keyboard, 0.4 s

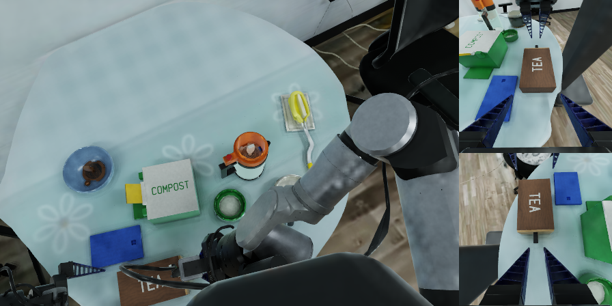R -68 805 40, -55 82 -14, -26 0 97, 31. L -288 810 -16, 79 57 21, 25 0 -97, 103. Camera 867, 0 92 38, 100 0 0

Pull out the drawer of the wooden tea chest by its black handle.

R> a13 f25 s2 x1 L> d28 f20 w5
